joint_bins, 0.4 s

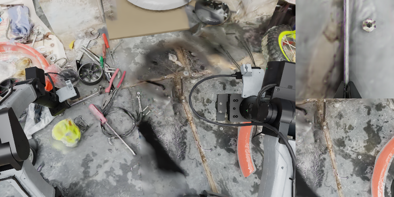R joints -13 77 98 -84 -7 -12, 273 -295 312, 47 1 -88, 1 -100 -1, 98. L joints 14 118 77 -43 18 73, 394 290 14, 17 -28 -95, -87 -49 -1, 4. Camera 51 -50 859, 40 0 -91, -1 -100 0

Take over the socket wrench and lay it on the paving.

163 135 123 127 146 182 120 141 119 119 134 160 138 0
